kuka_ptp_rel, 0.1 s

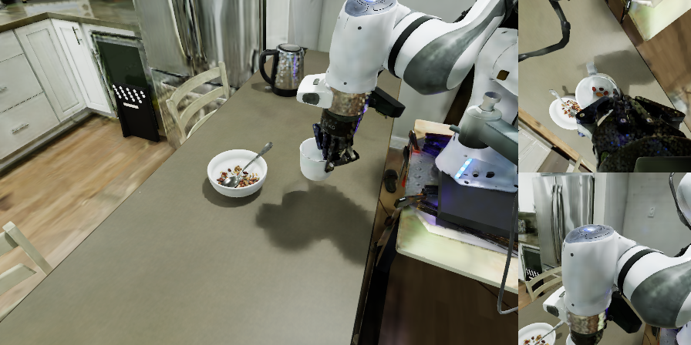R joints 26 0 24 -132 -7 131 4, 341 369 167, 5 -10 -99, -78 62 -10, 6. Camera 264 915 620, 31 -68 -67, -91 -41 0

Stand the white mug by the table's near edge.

PTP_REL {A1 0.16, A2 -2.29, A3 -0.73, A4 -2.41, A5 0.69, A6 0.36, A7 -1.16}
GRIP(0.0)
